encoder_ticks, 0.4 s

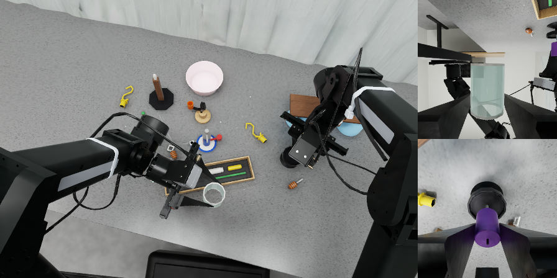R joints 3 132 101 -69 -8 -147, 388 -210 83, -23 13 -96, -51 -86 1, 28. L joints -18 108 50 -24 74 84, 231 6 168, -26 -93 -26, 96 -27 0, 47. Camera 133 12 743, 36 2 -93, 11 -99 2
2081,3555,3192,1266,1960,375,28,1847,3273,2616,1773,2894,3005,47

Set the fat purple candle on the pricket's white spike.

2080,3552,3177,1286,1962,373,9,1847,3273,2616,1773,2894,3005,27
